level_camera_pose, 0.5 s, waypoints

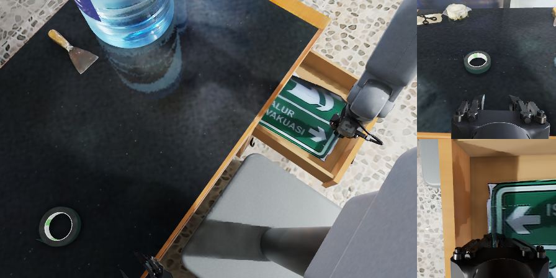R 419 988 292, 14 99 -1, -82 13 56, 9. L -164 706 -69, -59 70 42, 58 0 82, 45. Camera 1247, 0 96 27, 100 0 0
R605747323514599499418513556009 L459676233441570542558500582045

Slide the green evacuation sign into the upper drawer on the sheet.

R605747323514599499418513556036 L459677233441570541558500582045
